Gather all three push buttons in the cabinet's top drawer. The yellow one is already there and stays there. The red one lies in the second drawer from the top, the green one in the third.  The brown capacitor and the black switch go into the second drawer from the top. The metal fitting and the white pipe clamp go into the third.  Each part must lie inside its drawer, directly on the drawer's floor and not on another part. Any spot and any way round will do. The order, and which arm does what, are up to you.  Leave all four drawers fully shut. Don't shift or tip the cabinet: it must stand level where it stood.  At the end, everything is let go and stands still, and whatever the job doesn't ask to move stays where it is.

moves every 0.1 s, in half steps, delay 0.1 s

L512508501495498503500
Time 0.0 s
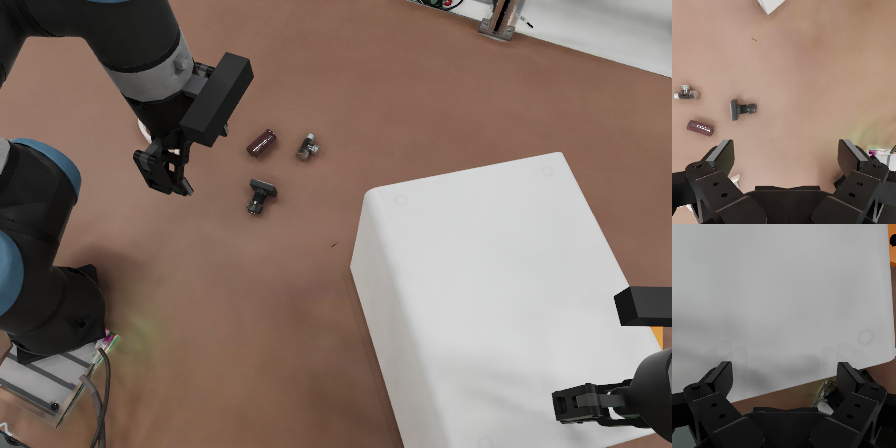C564 R572632256501600497600499498085 L462628329503600502462503408085

L538526507480490505500
L574554523463480506500
L601578548450470506500
L607590574445468501500
L591584584452470496500
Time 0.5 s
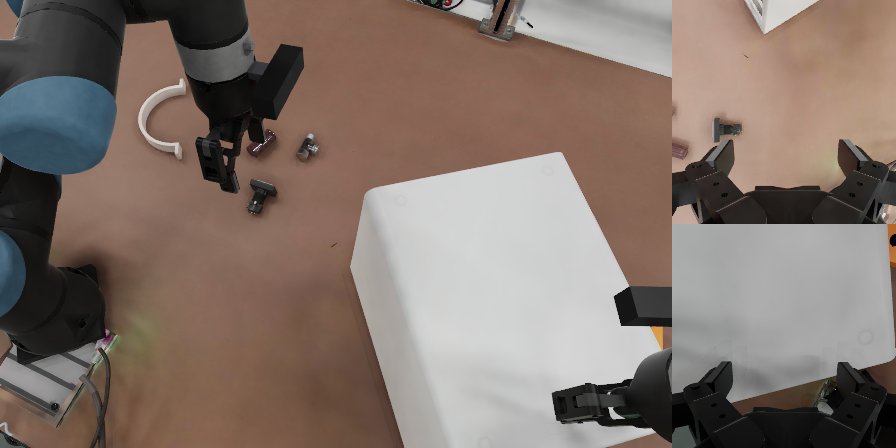C564 R572631256501600497600499498085 L479640337502597474477475406085

L558560568466478494500
L525530535486490498500
L505508511
hold
hold
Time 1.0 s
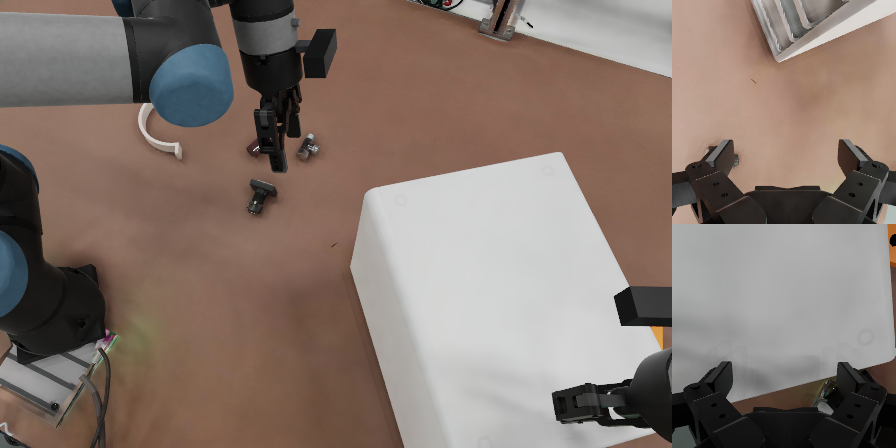C564 R572631256501600497600499498085 L486647345508592461485463409085

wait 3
L510508498496496500500
L541522494484490499500
L584542490469480499500
L620564489455474499500
L639580491447468500500
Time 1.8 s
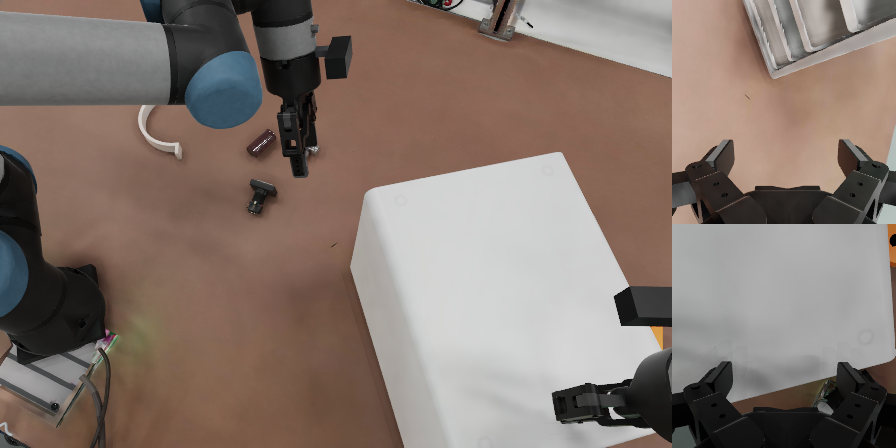C564 R572631256501600497600499498085 L496652344512586451491451413085

L640590497441466501500
L628592505441466501500
L606588511445470501500
L576572511456478500500
L544548510472486502500
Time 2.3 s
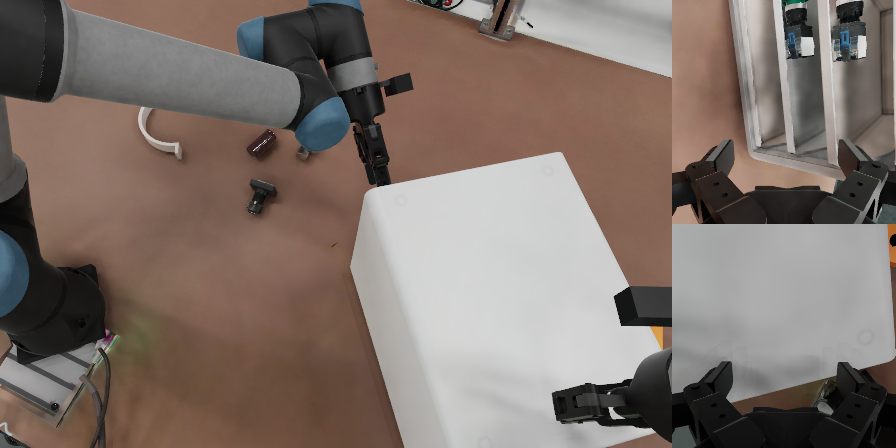C564 R572631256501600497600499498085 L526674344528555422511417445085

L519520507487494501500
L505506502
hold
hold
hold
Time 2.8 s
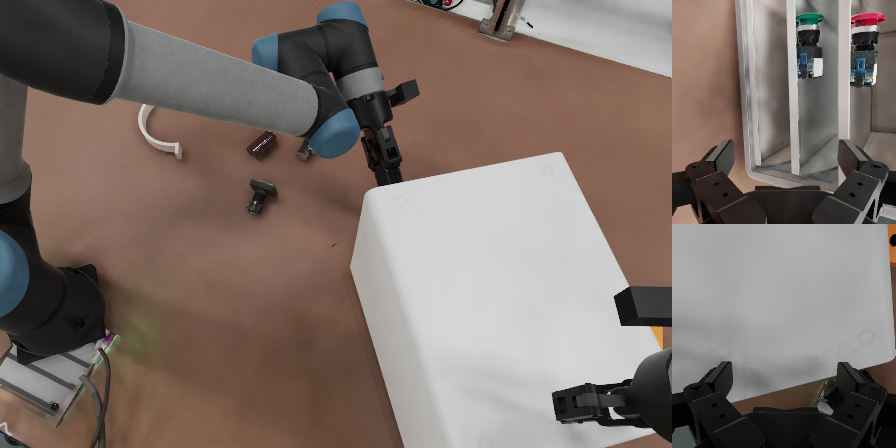C564 R572631256501600497600499498085 L528676345530551420513414450085

hold
L502506490498502501460
L503512479496504502460
L505516472496504500460
L506516471496504500470
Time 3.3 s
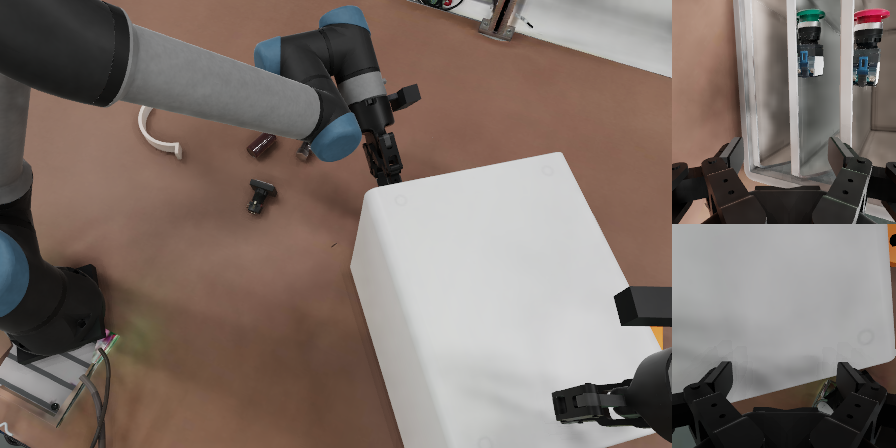C564 R572631256501600497600499498085 L529678343529550419512414451062

L506518471496504502485
L506518469495506503500
L503512477496504502500
L504510476496504502500
L506512475496504502500
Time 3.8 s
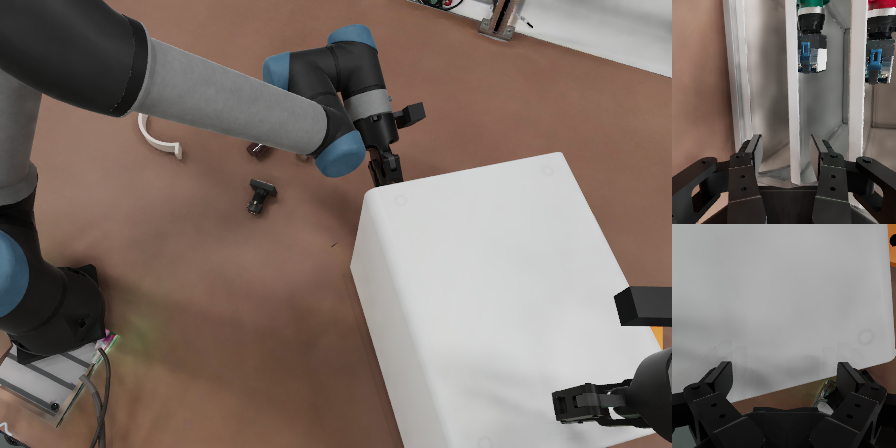C564 R572631256501600497600499498085 L530681337526548416512412454040

L506516469495506503500
L503512479
L505510478
L506512475498504501500
L504510476
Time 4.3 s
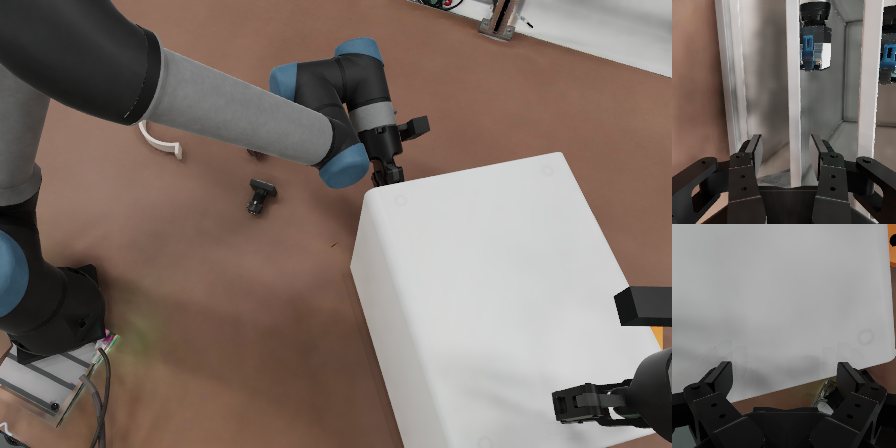C564 R572631256501600497600499498085 L531684332523546414512411455040

L503510479
L506510480
L506514475
L504516476
L504516476
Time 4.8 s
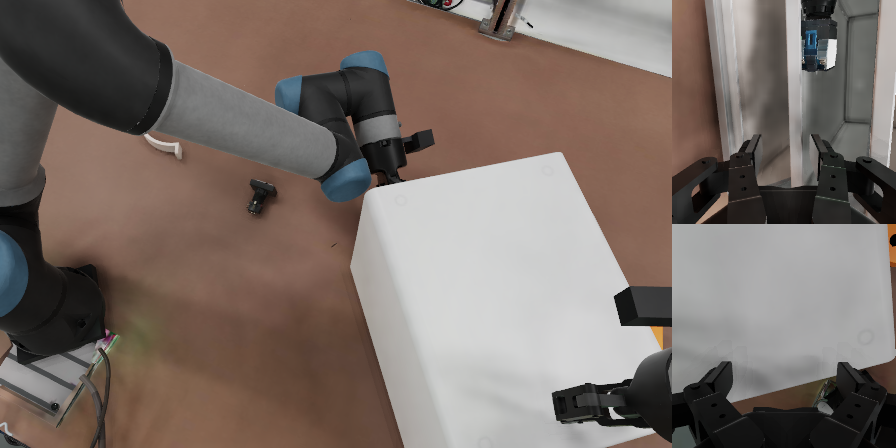C564 R572631256501600497600499498085 L532686328522546414511411456040

L504518476
L499512494
L493506510503500501500
L492500526512500503500
L492496530520500506500
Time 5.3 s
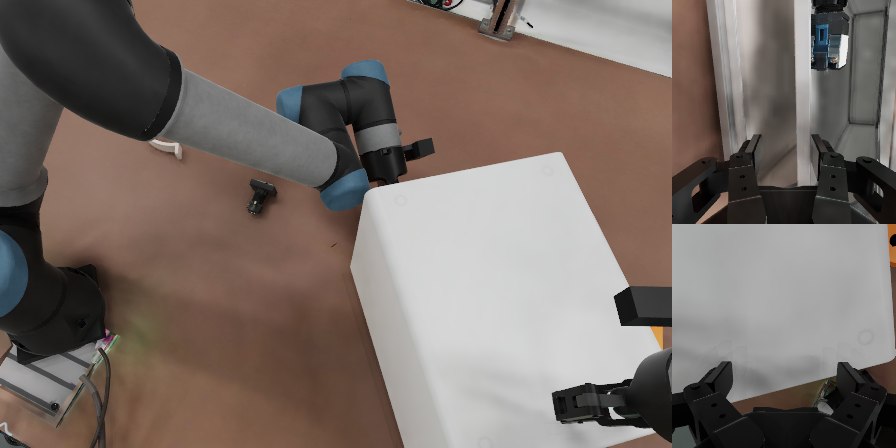C564 R572631256501600497600499498085 L532689327522547415512412454040

L495498522518500505500
L493496523518500505500
L494496525520500504500
L491494533525500506500
L493494528522500505500
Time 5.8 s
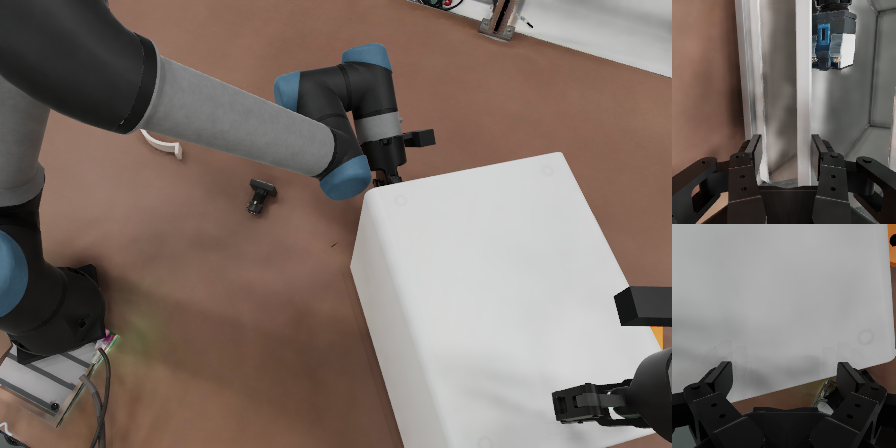C564 R572631256501600497600499498085 L531688332520560422515420442040

L493494528520500504500
L493494528518500505500
L493494532518500505500
L492492535520500504500
L494492525514500502500
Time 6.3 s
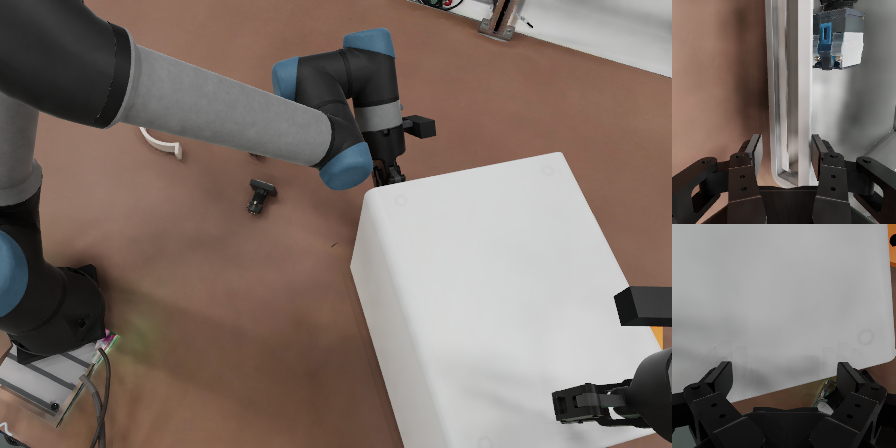C564 R572631256501600497600499498085 L529688339517571432518430431040

L494494525507500501500
L495496527
L492496535
L492496535
L492498535
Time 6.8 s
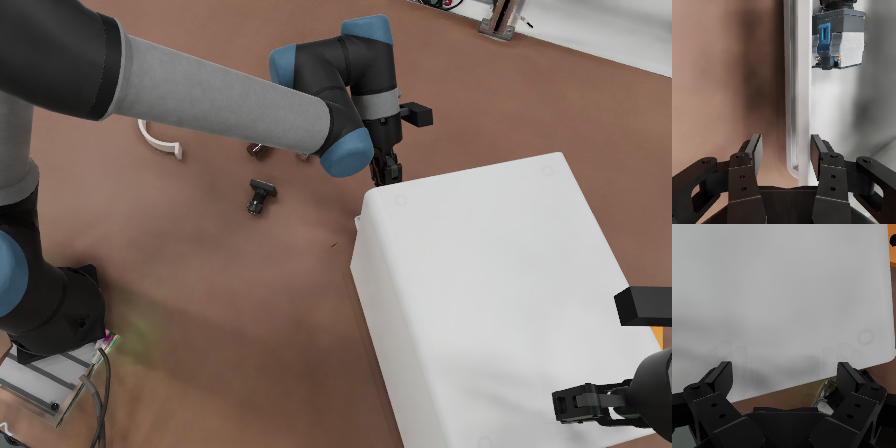C564 R572631256501600497600499498085 L528687345516574435519433428040

L492498535
L491500533
L492500535
L496502524
L494502525
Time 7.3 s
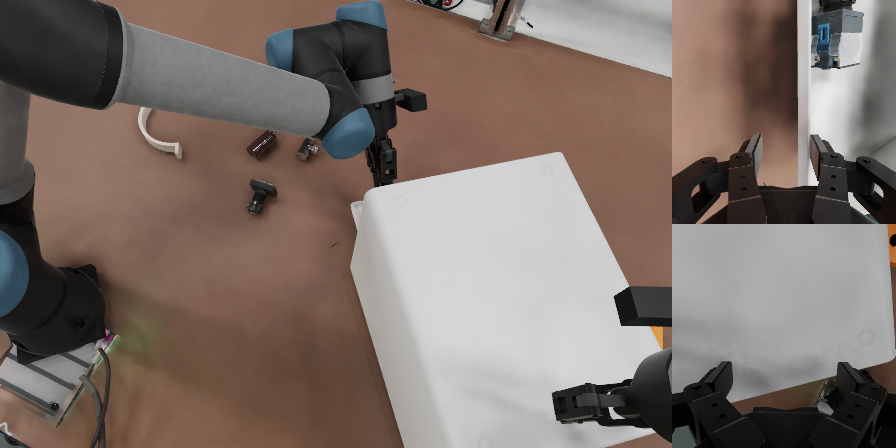C564 R572631256501600497600499498085 L526687352516574435519433428040

L492500526
L490500535
L490500535
L490502535
L491502533
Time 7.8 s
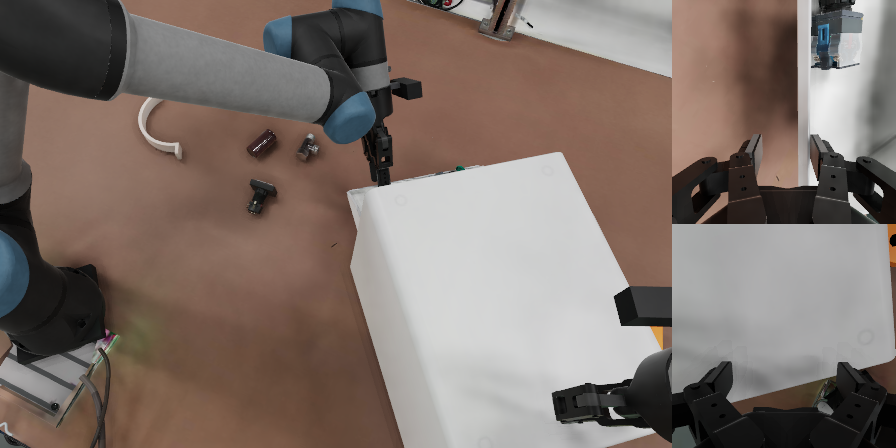C564 R572631256501600497600499498085 L524686359516574435519433428040

L492502535
L492502535
L494502525
L493502523
L492502526
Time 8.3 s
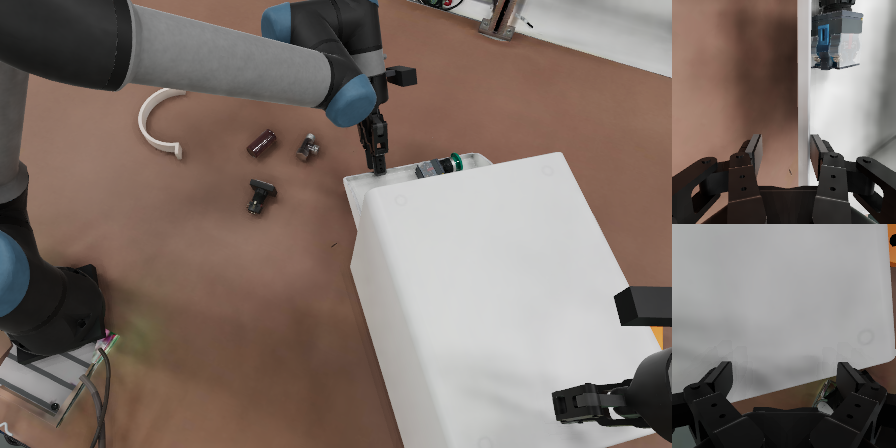C564 R572631256501600497600499498085 L523687364516574435519433428040

L490502535
L490502535
L490502535
L489502534
L489502534
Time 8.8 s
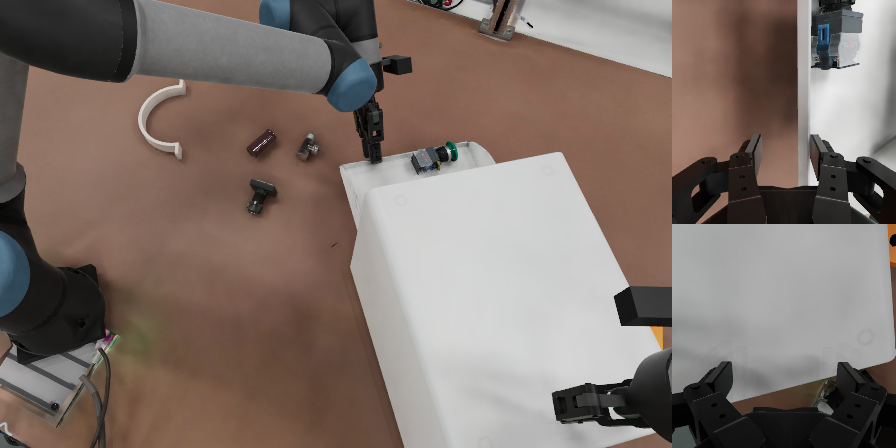C564 R572631256501600497600499498085 L521686371516574435519433428040

L489500534
L494500525
L494502525
L493502528
L489502534
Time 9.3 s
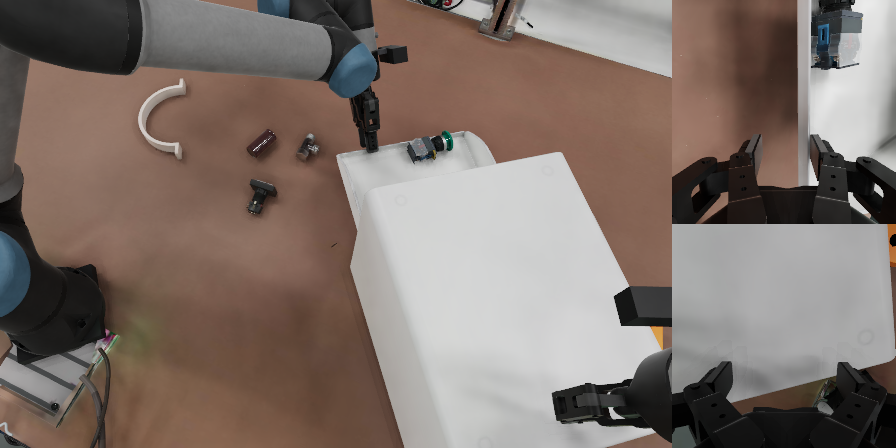C564 R572631256501600497600499498085 L520686377516574435519433428040

L489502534
L489502534
L491502533
L492502526
L494502520
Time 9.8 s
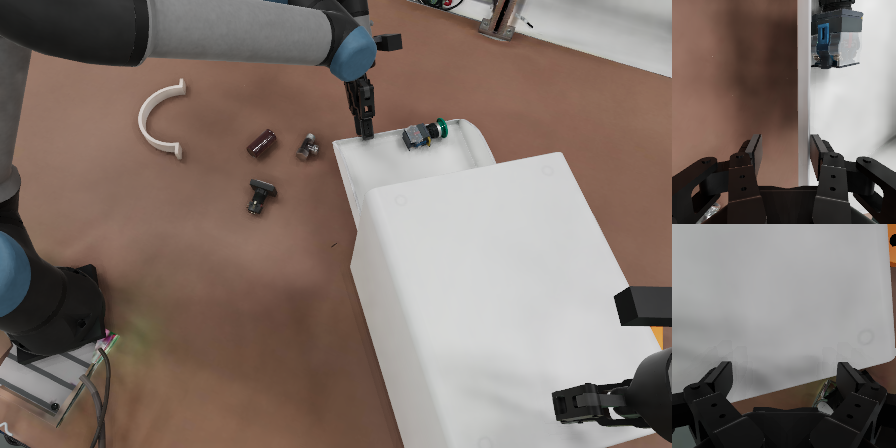C564 R572631256501600497600499498085 L518686384517574435519433428040

L494480511
L496460506
L499446494496502500500
L504446485490504498500
L509450467486504498500
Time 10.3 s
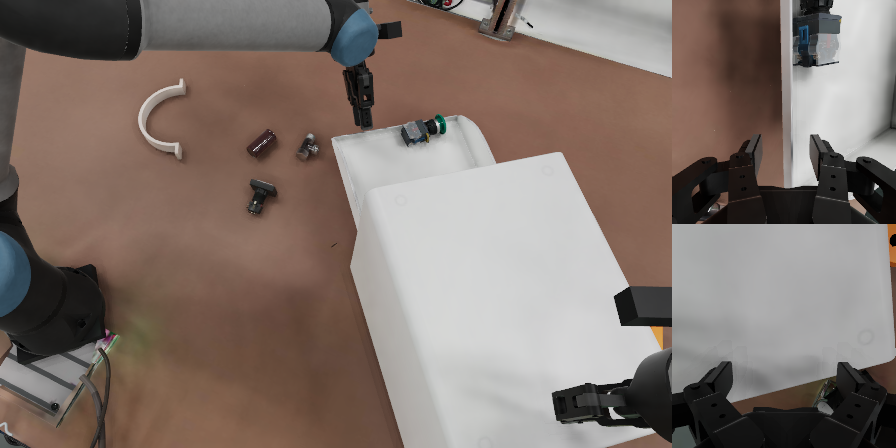C564 R572631256501600497600499498085 L517679384516572433518431430040

L512452455484504499500
L511468466489504501500
L507482486
L502494499
L501496497
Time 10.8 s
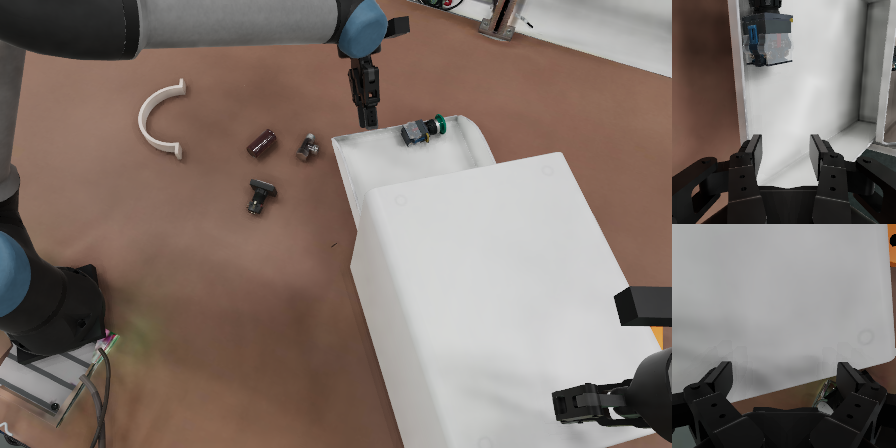C564 R572631256501600497600499498085 L519674379514567427517426435040

L501496497
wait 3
L521490446495502498500
L558468330481504498500
L578448224469508499500
L551458294477506502500
L523472359483506501500
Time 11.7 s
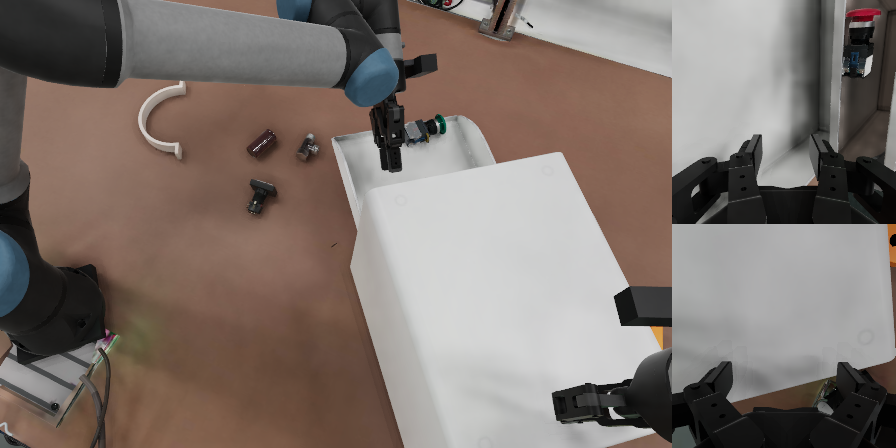C564 R572631256501600497600499498085 L529667342511556418514417445040

L505488449494502501500
L504492461
hold
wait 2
L501502497507506506500
L504502494512512512500
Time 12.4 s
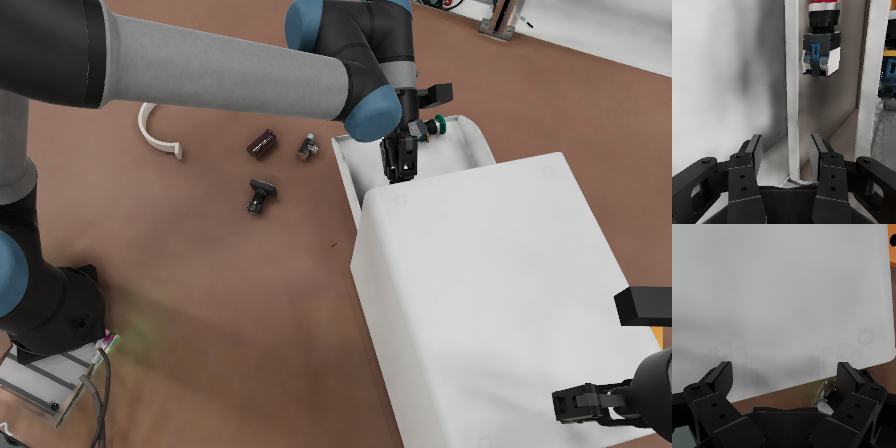C564 R572631256501600497600499498085 L530665336510554417514416447040

L504504489513514514500
L506508489512512512500
L504514485508506507500
L507518481504504505500
L506522480
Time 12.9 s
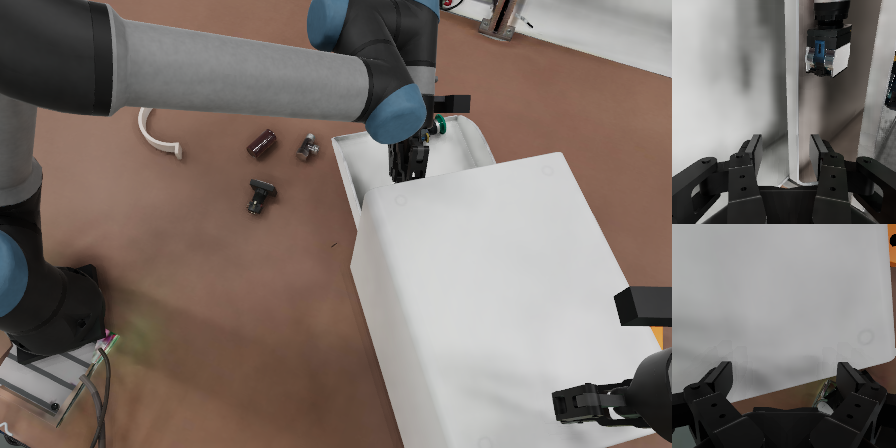C564 R572631256501600497600499498085 L531666333499562421516423439040

L506522480
L505524482
L503526483
L501520497
L496512511503500501500
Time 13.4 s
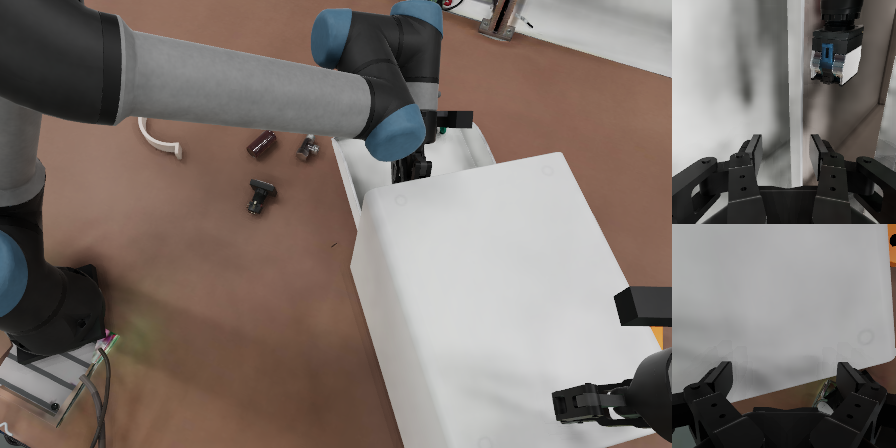C564 R572631256501600497600499498085 L532670330498562422515423439040

L494506525506500504500
L492504530511500504500
L489502534511500504500
L491504528510500502500
L492502530508500503500
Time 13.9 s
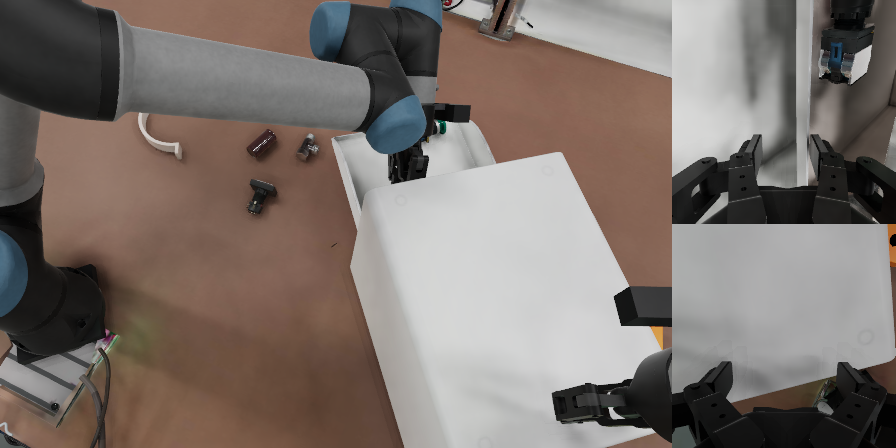C564 R572631256501600497600499498085 L531670335497566425516426434040

L493502532508498503500
L491500537507498501500
L491502537507500501500
L491500537507500501500
L490502535506500504500
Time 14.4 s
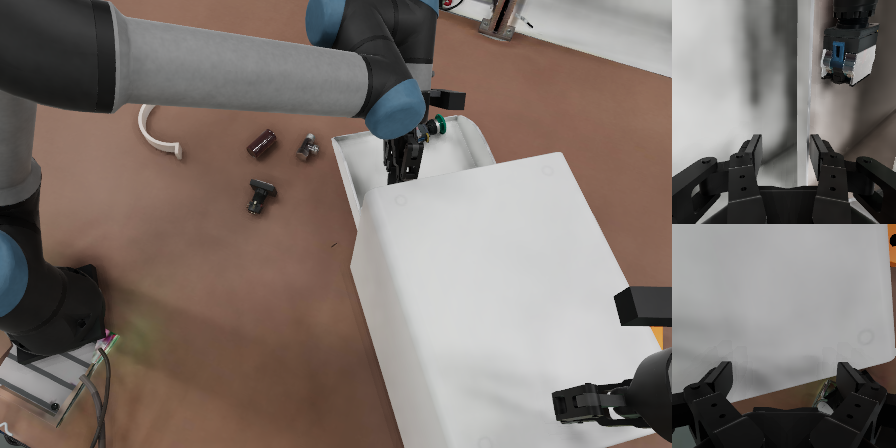C564 R572631256501600497600499498085 L529670342497570429517430430040

L490502535506500504500
L494502525
L494504525
L493504528
L491504537
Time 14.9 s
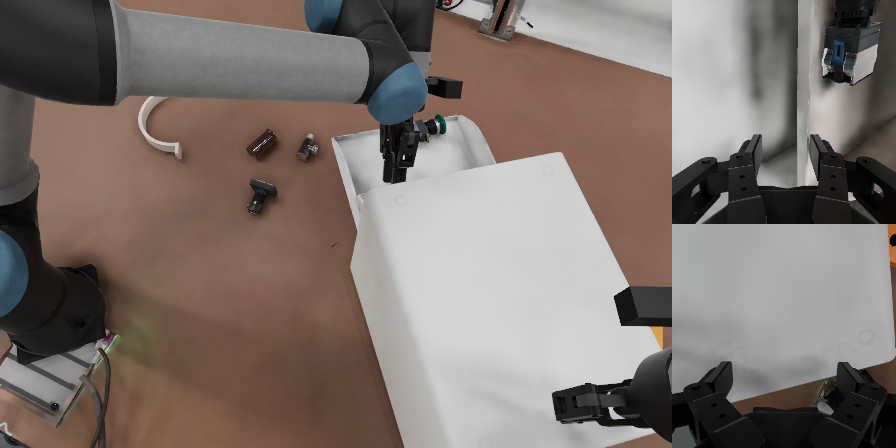C564 R572631256501600497600499498085 L528670347496572431518433428040

L491506537
L491506537
L490506535
L490506535
L492508530
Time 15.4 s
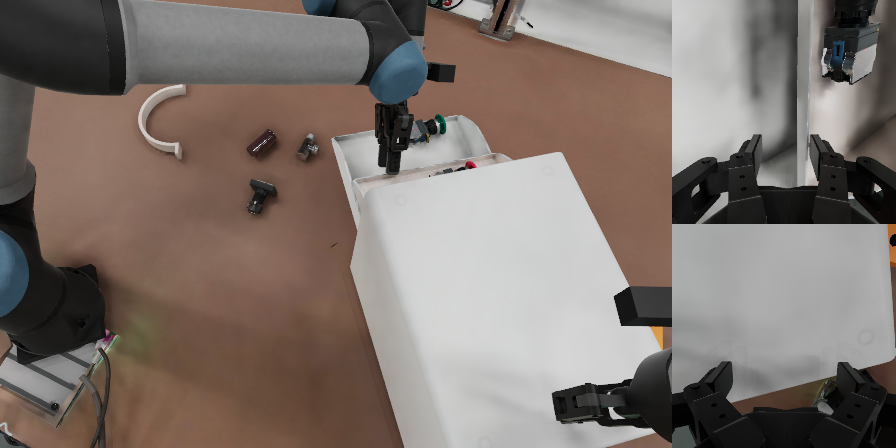C564 R572631256501600497600499498085 L526669355496572431518433428040

L492508530
L491508533
L490508535
L491508537
L490506535
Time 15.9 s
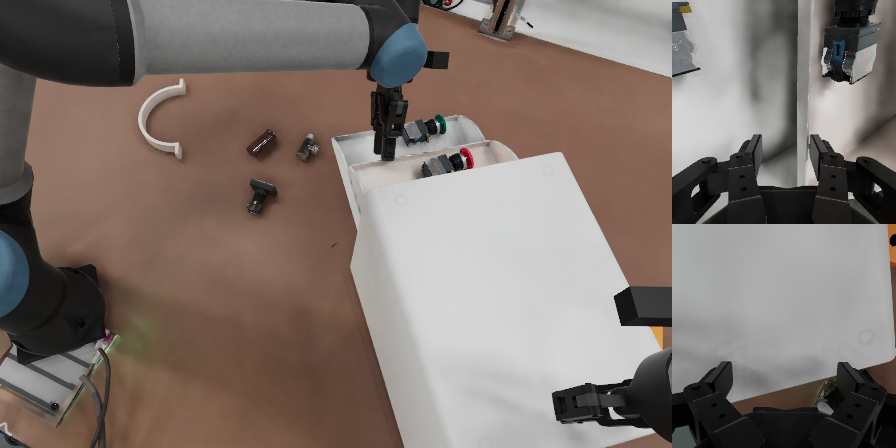C564 R572631256501600497600499498085 L524669361496573431518433428040

L490506535
L490508535
L492508530
L490508531
L491508533
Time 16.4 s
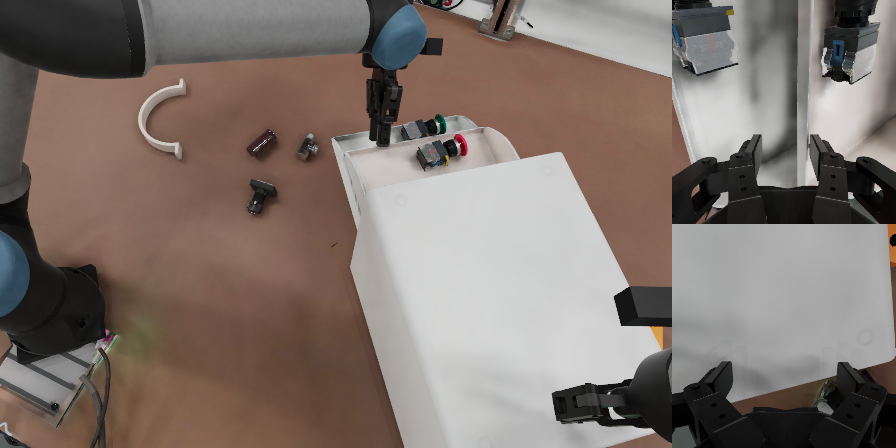C564 R572631256501600497600499498085 L523669368496573431518433428040

L489508538
L490508535
L490508535
L490508535
L488508536
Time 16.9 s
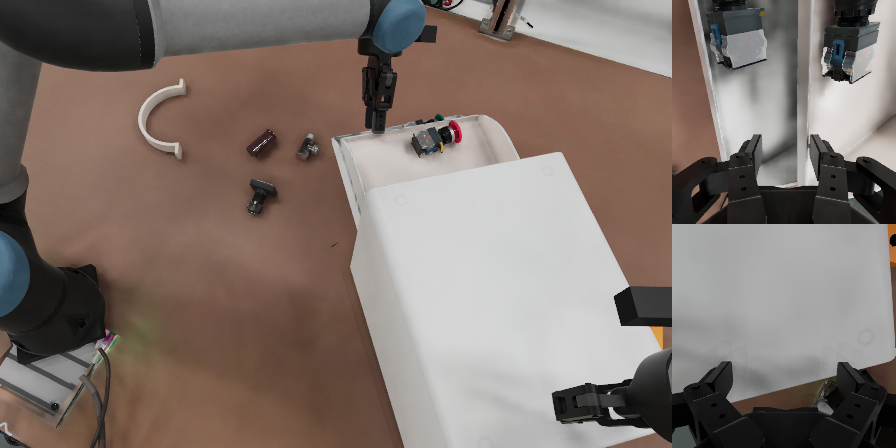C564 R572631256501600497600499498085 L521669375496573431518433428040

L490508531
L490508531
L490508531
L490508535
L490506535
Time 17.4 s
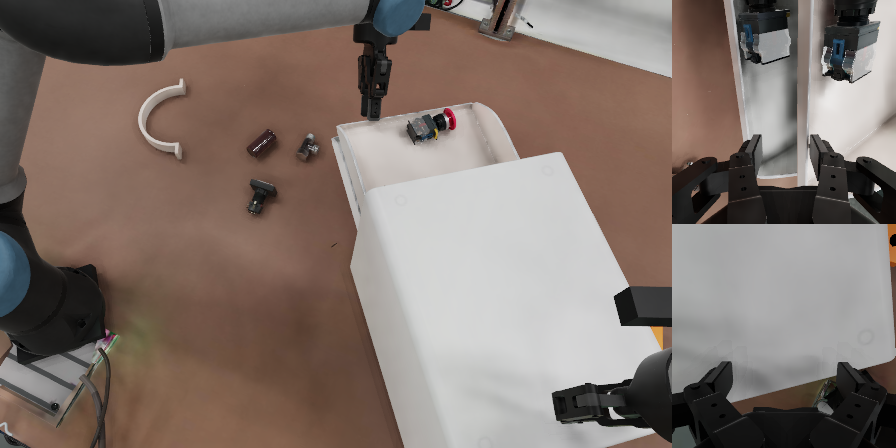C564 R572631256501600497600499498085 L519669382496573431518433428040

L488508536
L490508527
L492508521
L494508516
L495486513
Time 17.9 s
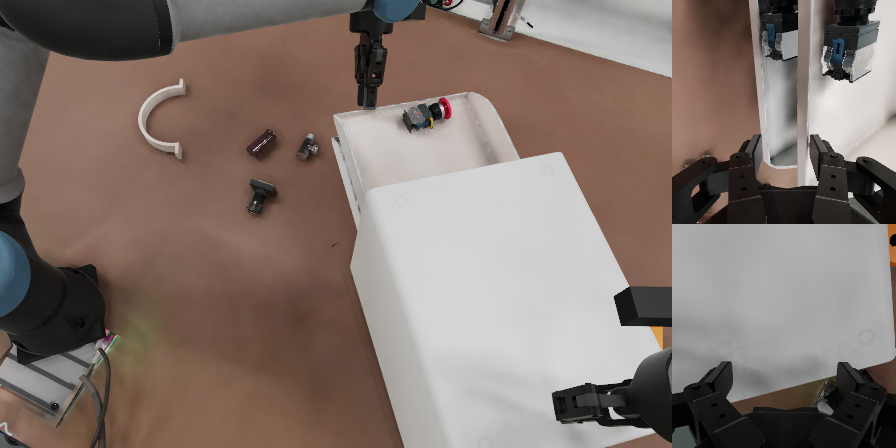C564 R572632256501600497600499498085 L518669388496573431518433428040

L496466506
L499454494495498498500
L502452486491496495500
L507456468486496493500
L509458458486496493500
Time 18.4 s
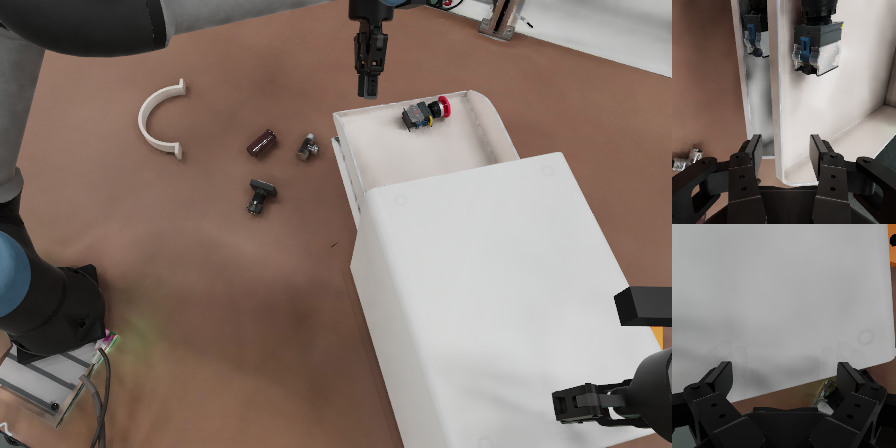C564 R572631256501600497600499498085 L518661386498570429518430431040

L507474468489498496500
L503488488
hold
hold
hold
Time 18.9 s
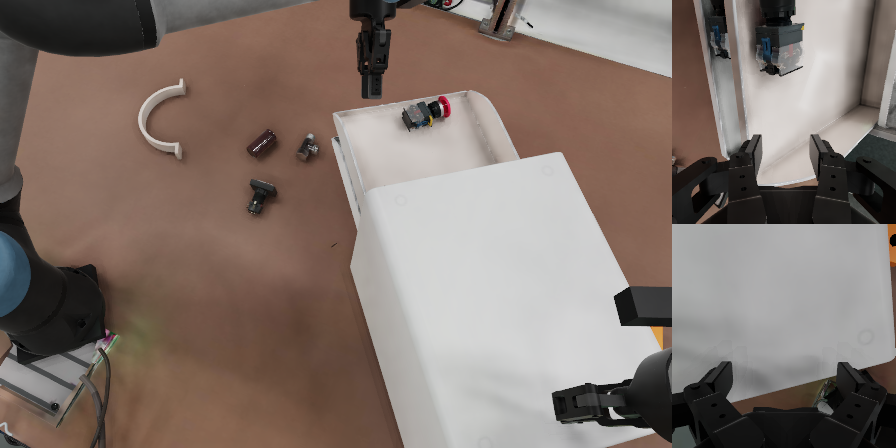C564 R572631256501600497600499498085 L519657382500566425517426435040

L511498471497500497500
L536488400485502496500
L560474314472504491500
L565462263464504493500
L551460270464504493500
L529468337474502496500
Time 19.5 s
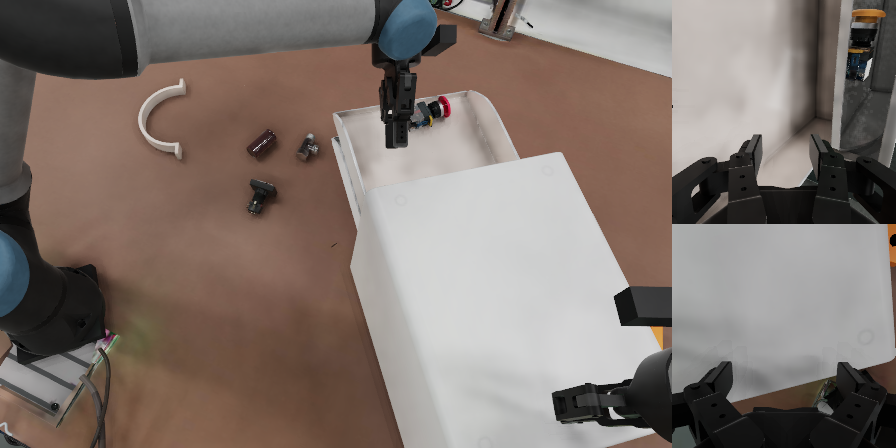C564 R572631256501600497600499498085 L529653349501552414513415449040

L511484422488502497500
L502494481
hold
hold
hold
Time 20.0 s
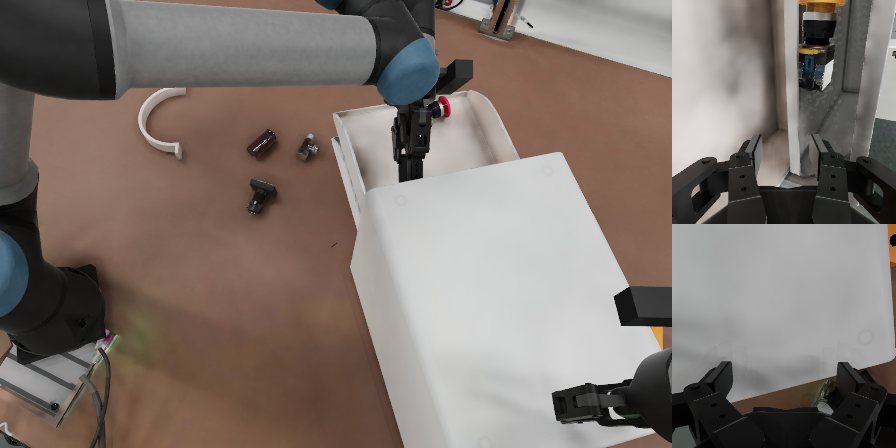C564 R572632256501600497600499498085 L531650334501544410511411456040

hold
L502506490494500501500
L503512483488500499500
L505514478490500498500
L505514478
L505514478
L505512478
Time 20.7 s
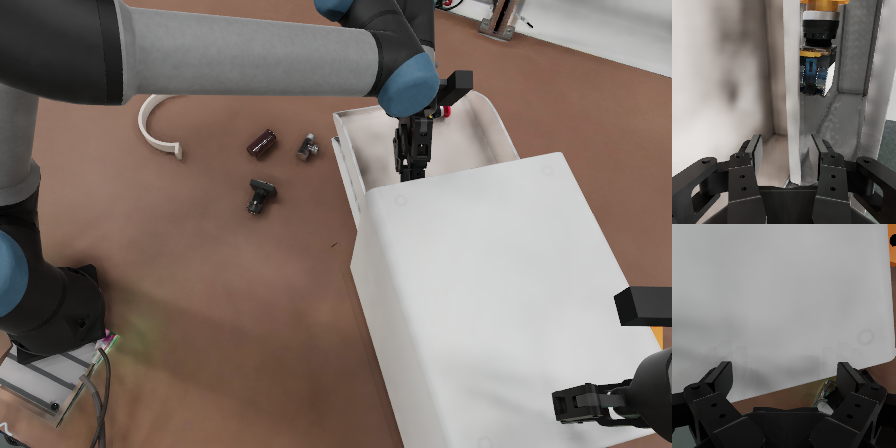C564 R572632256501600497600499498085 L532652331502540408510409460040

L505512478
L505512478
L504512480
L504512480
L500508496
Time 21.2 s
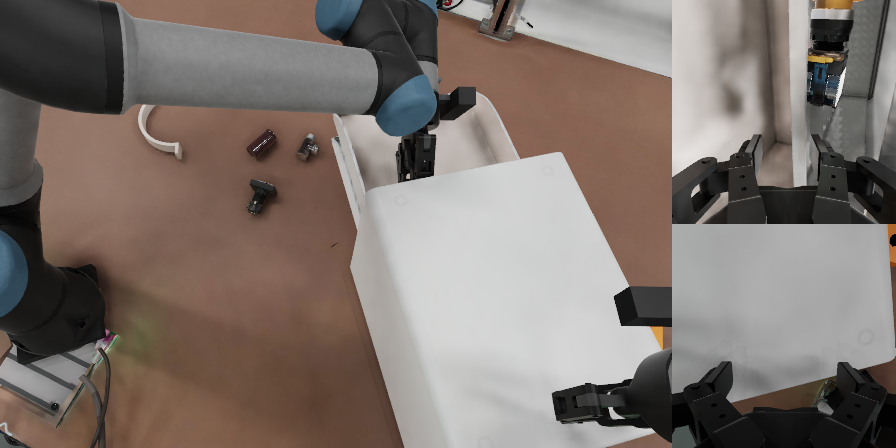C564 R572632256501600497600499498085 L533655326502540408510409460040

L496502511503500501500
L494498525512500503500
L493498528520500506500
L492496530528500509500
L491496533532500507500
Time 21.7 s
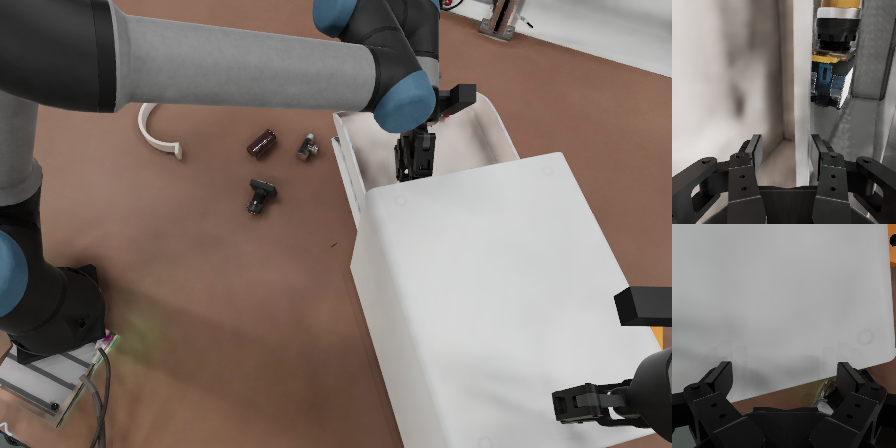C564 R572632256501600497600499498085 L532655329500548412512413453040

L493494532529500506500
L494494529529500506500
L492494530530498508500
L494494529530500508500
L492492530526498504500
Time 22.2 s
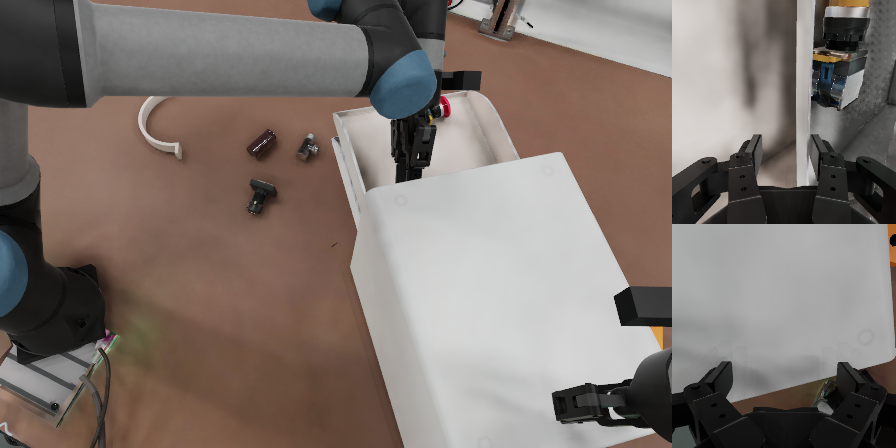C564 R572632256501600497600499498085 L530654337497569428518429432040

L494494529522496501500
L490494531522494496500
L491496533522494499500
L493496523514498498500
L493498523515496500500
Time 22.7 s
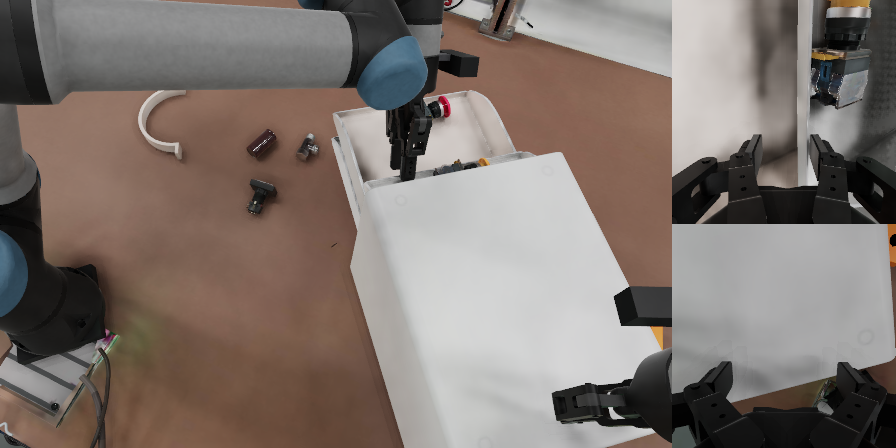C564 R572632256501600497600499498085 L529653343499580440520441422040

L492496526516496497500
L489496534522494499500
L489496534522496496500
L491498524514496498500
L490498522519496498500
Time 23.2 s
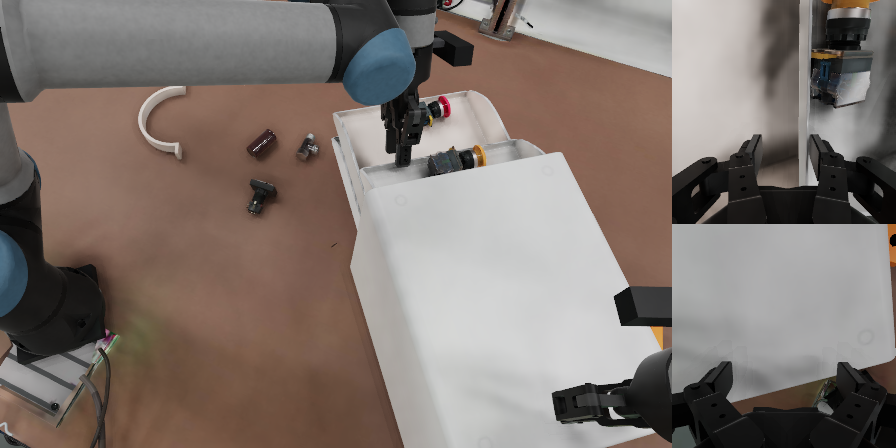C564 R572632256501600497600499498085 L527652349503588452521452415040

L492496526522496499500
L489496534530496497500
L493496523519498498500
L492498521519496498500
L491496524523496498500
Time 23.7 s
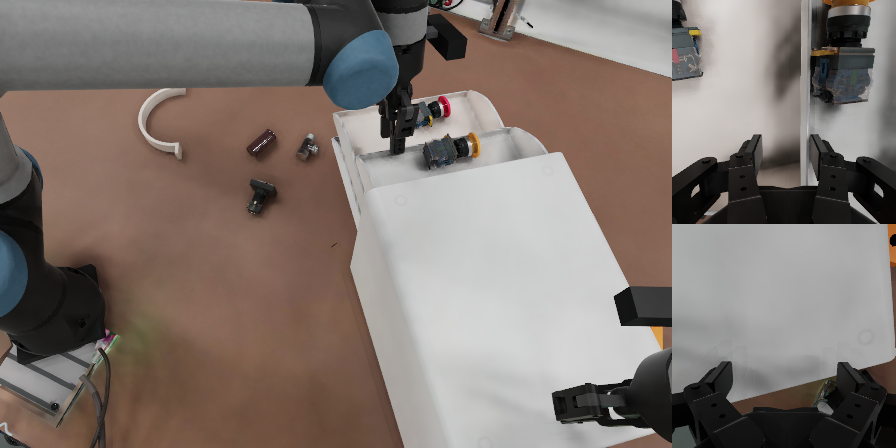C564 R572632256501600497600499498085 L526651355505594466523466409040

L492496521521496497500
L496498515511500499500
L497500512
L498480510
L498460505
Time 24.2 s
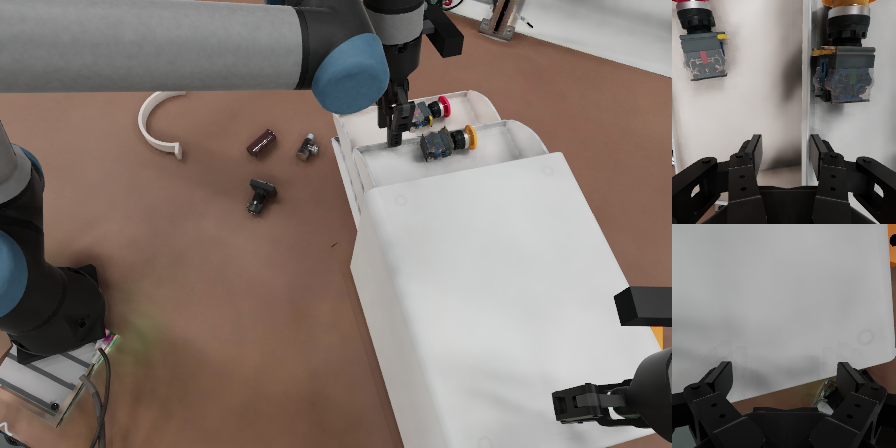C564 R572632256501600497600499498085 L525650358506597475523474406040

L504446509505496502511
L508448518510494502511
L519454533515494504511
L527458540515494504500
L520476528510496502500
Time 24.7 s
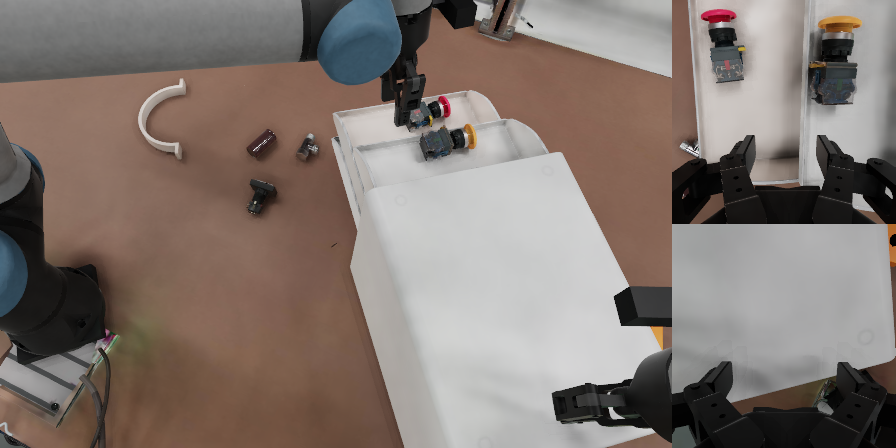C564 R572632256501600497600499498085 L527639363504598482527482405051

L509492511
hold
hold
hold
L521538528511494504500
L562606577527482510500
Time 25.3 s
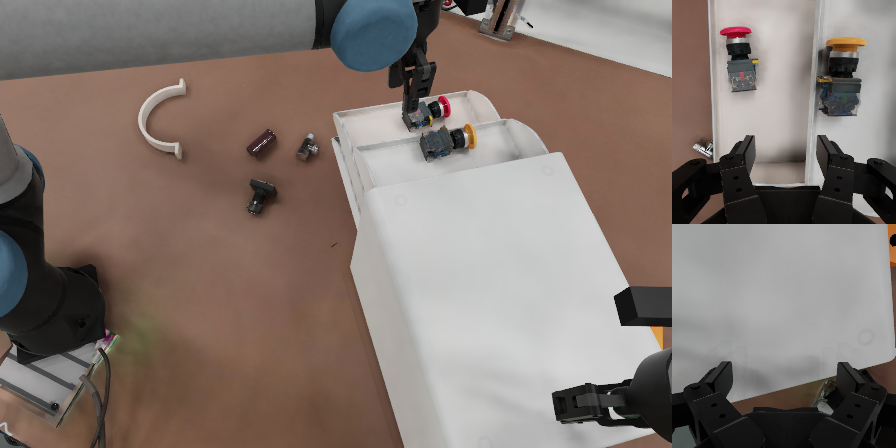C564 R572632256501600497600499498085 L529639366504599485529484405051

L577634597534478511500
L551588563521484508500
L515528517508496503500
hold
hold
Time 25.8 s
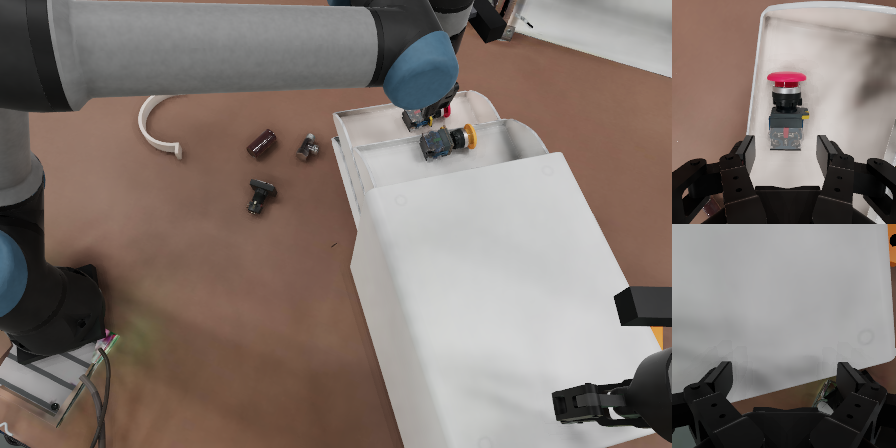C564 R572632256501600497600499498085 L539656378500600500538500408051

hold
hold
L502512499
L502524499
L500534500
L500524500
